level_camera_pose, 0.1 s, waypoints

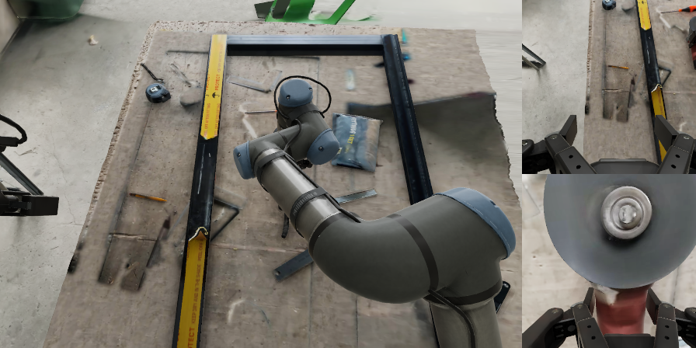R 78 987 648, 0 100 -1, 100 0 -8, 59. L -371 580 320, 2 88 48, 100 2 -7, 87. Camera 1014, 0 84 54, 100 0 0
R520747412500600499600500492059 L407645330502588548600502493087

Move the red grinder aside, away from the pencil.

R520747412500600499600500492087 L407646331
